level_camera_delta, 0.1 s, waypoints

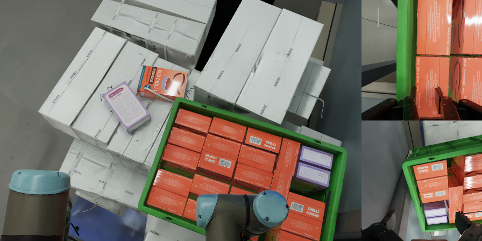R 365 841 -50, 23 88 41, -87 -1 50, 88. L 185 1037 47, -3 100 -9, 30 9 95, 30. Camera 1271, 0 93 36, 100 0 0

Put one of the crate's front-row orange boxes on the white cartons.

L500504500500500500499
